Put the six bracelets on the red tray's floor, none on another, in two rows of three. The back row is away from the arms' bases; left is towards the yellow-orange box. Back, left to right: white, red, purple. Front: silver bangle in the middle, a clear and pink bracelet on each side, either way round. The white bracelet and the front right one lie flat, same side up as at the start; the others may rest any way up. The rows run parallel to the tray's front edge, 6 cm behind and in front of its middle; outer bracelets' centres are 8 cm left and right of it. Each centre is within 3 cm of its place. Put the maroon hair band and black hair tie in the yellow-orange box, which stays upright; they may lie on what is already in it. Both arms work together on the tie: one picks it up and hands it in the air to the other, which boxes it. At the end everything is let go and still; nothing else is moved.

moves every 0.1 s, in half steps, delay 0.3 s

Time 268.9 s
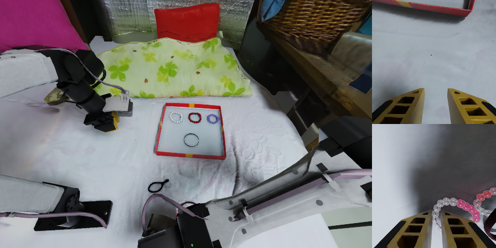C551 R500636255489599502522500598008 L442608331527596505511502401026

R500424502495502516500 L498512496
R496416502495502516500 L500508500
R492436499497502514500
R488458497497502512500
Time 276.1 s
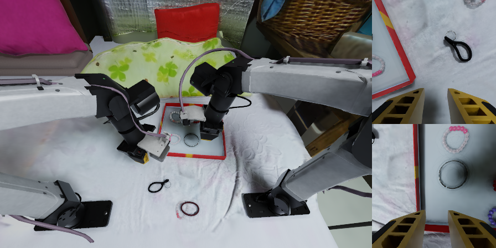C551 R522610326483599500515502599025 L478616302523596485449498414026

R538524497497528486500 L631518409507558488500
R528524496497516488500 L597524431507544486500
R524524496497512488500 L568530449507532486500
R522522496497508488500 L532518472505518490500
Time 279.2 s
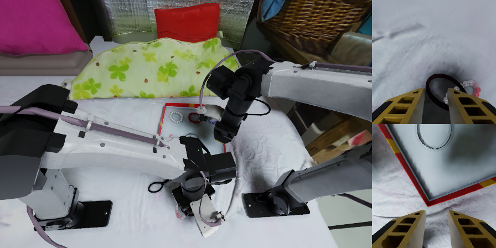C551 R533611325493600502545502589025 L511634275511596476412498452026

L522496504
L520494503500496498500
L518494503
L520494503
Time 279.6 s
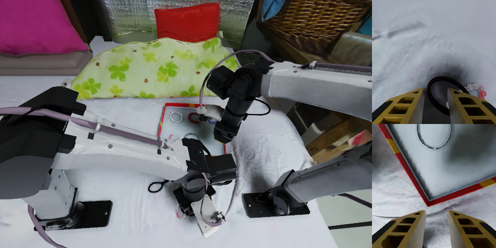C551 R533611325493600502545502589025 L511635275511596476412498452026

L520496503
L520496503
L520500503500496498500
L520506503498496500500
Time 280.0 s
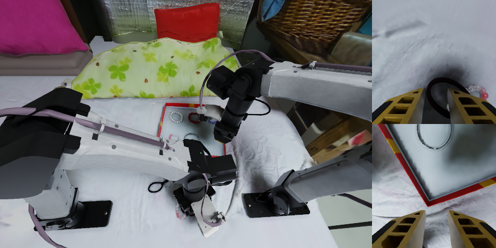C551 R533611325493600502545502589025 L511636275510597476412497452026

L520508503
L516510503
L514510501498496502500
L514512501
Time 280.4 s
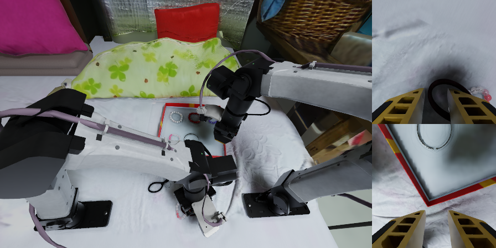C551 R533611325493600502545502589026 L512637275510597476412497452026

L512510501498496502494
L510508501500496502494
L508506501498496502488
L506504500498496502489
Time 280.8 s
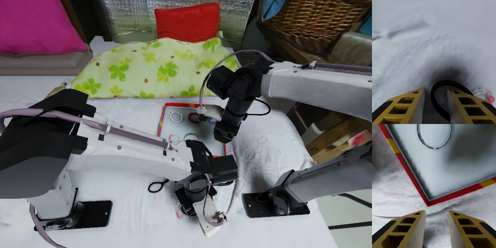C551 R533611325493600502545502589026 L512637275511596476412498452023

L506504500498496504491
L504506498498496504494
L506496500500496502495
L504486500500496500495
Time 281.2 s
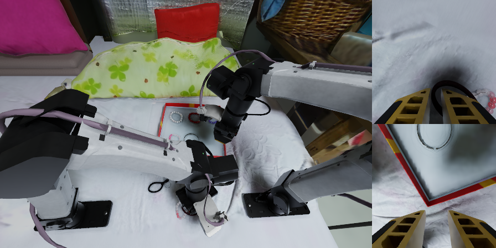C551 R533611325493600502545502589026 L513637275511596476412498452007

L506474500500496496495
L508462501500496494504
L510442503501496490500
L514420503501496484500
L522400504504496478500
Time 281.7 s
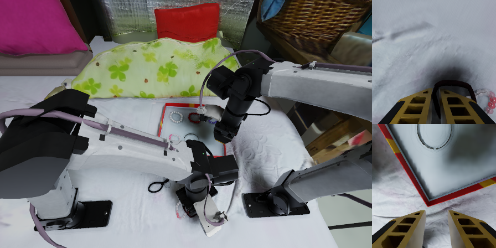C551 R533611325493600502545502589026 L512637275510596476412497452006

L524390504504496478500
L526414504503496482500
L528438504501496484500
L522460504501496488500
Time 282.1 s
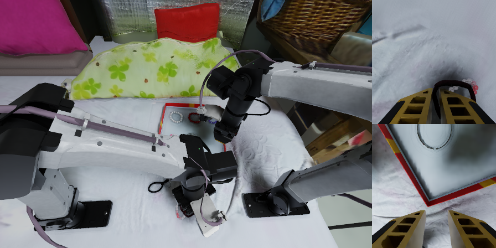C551 R533611325493600502545502589026 L510628274512596476412499452006

L518464503501496490500
L518464503501496490500
L520464503501496490500
L518468503501496490500
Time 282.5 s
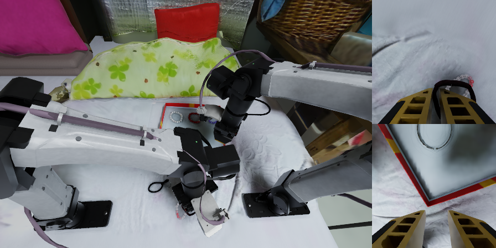C551 R533611325493600502545502589026 L511625275515596477412502452006

L512476501501498492500
L504490500
hold
hold
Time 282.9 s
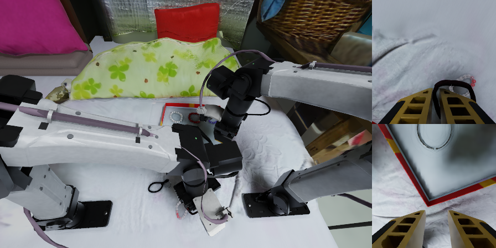C551 R533611325493600502545502589026 L514621275519596478413506451006

hold
L498470502498498506500
L494440504497496510500
L462440533497470512500
L423460565495442512500
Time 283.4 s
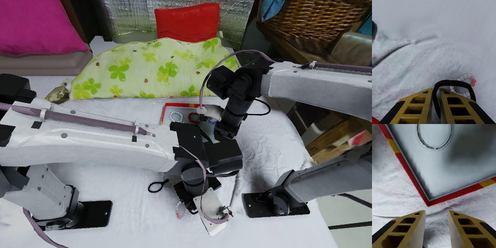C551 R533611325493600502545502589026 L512617275516596477413503450006

L381484592495418510500
L359504598497408508500
R484506477500482498500 L351520594497406510500
R467510456500464498500 L353524594497404510500
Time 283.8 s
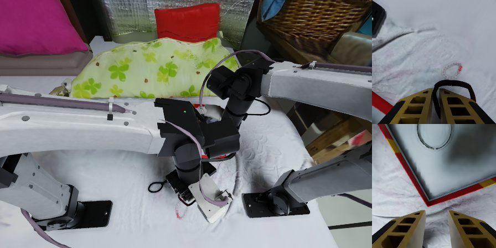C551 R533611325493600502545502589026 L503608283520596479427501432006

R444516418500434496500 L353526592495400510500
R425518394500414496500 L351526588495398508500
R416520382502402496500 L350528580493396508500
R414522380502398496500 L349528571491394507500
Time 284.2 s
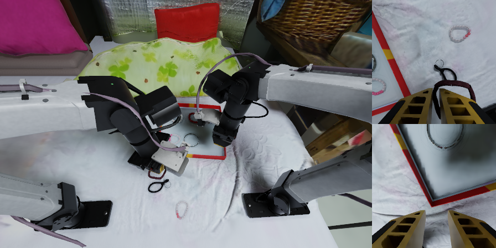C551 R528613316496600499524502597026 L477606301529595495479501402006

R416526378501398492500 L353530562489392509500
R414524378501396490500 L356530554487392507500
R406518387507400509500 L361530542488392505500
R399512393508402527500 L361530536488392505500
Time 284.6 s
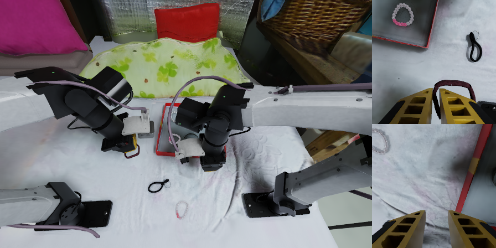C551 R516619293503600496468505595026 L454606316528595513539501408006

R423514420508426527500 L358530530488392503500
R452524444507446515500 L354530528488390503500
R480520474506470504500 L346530525488390501500
R495514490504484500500 L340530523488390501500
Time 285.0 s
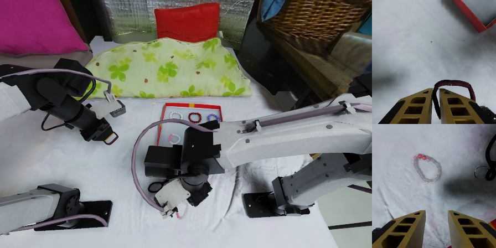C551 R503622278495600498430498572026 L434606323519595524580500440006

R498504496502492500500 L334526522488392499500
R496500494 L330516524492394501500
R496500494 L326510518496396502500
R496500494 L327510508494398502500
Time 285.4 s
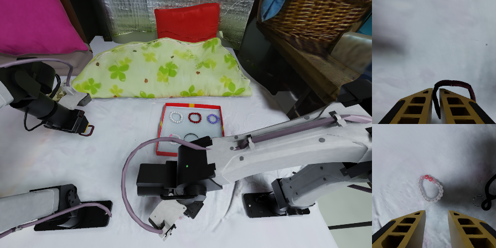C551 R501625275494600499423496563026 L406608328502596528600497504006

R496500496 L326512488494400500500
R496500496 L327512474494402500500
L331512452494404500500
L336514440494406502500
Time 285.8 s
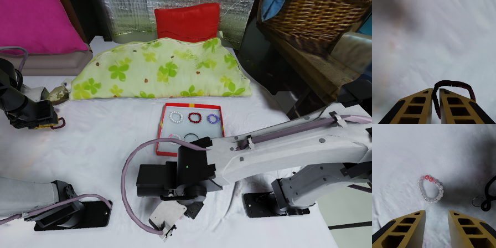C551 R501625275494600499422496563026 L382608331489596525587497550006

L341516425494410500500
L346518415494412500500
L353518401494418500500
L361520392492420497500
